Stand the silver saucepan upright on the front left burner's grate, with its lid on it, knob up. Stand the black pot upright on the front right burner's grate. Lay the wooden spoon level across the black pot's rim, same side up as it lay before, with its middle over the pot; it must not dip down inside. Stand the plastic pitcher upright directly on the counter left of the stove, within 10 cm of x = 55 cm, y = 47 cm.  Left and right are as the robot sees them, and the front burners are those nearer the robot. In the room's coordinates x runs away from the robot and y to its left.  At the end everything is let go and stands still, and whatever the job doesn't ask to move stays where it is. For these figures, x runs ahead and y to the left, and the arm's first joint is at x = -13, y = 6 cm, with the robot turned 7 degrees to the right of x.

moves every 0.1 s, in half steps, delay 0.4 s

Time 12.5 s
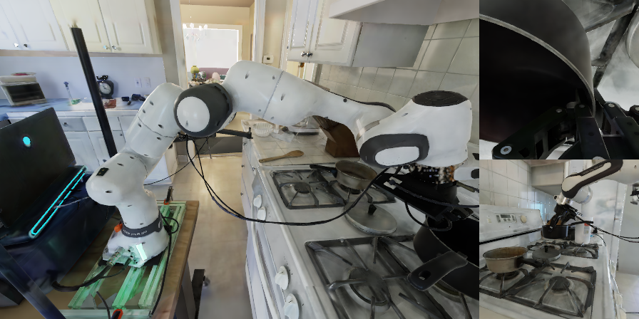C529 R625600342545589503473510596005e480534367

R503508499
R503504499
hold
R503498499
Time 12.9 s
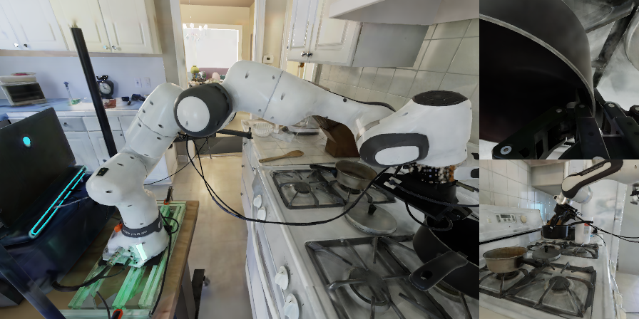C529 R625600342544590503472510595005e480534367

R503498499
R503498499
R474498498501504498495
R445498498501506498495
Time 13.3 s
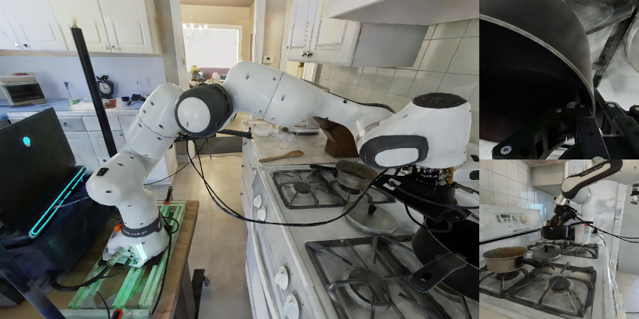C529 R625601342544590503472510595005e480534367

R430498499501506498495
R404494506501508498495
R387490508501508498495
R375490511502508501495
R366492511502508501495
R363492512502508501495
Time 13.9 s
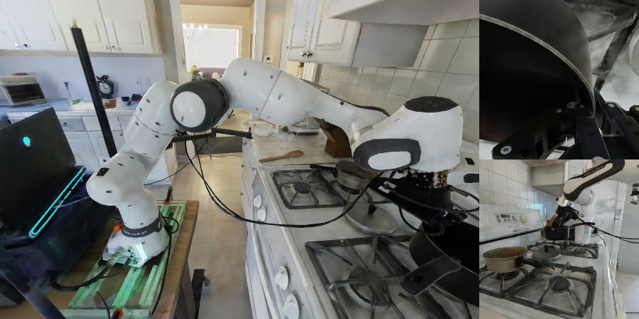C529 R621602340545589502474511596005e477531368

R363492512500508500495
R365494512500508500495
R370494515501510498495
R379494515501510498495
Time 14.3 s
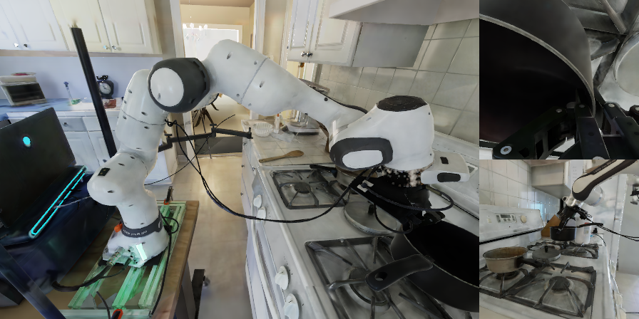C529 R609602340546589500478512597005e467521369

R407492514503508499495
R425498515503508499495
R439504513502508496495
R456504511501508498495
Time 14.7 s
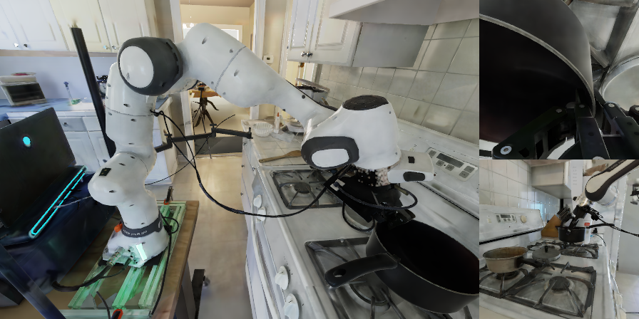C529 R593602339546589498480513597005e455512370

R465510511501506498495
R473512508
R480508508
R485508508
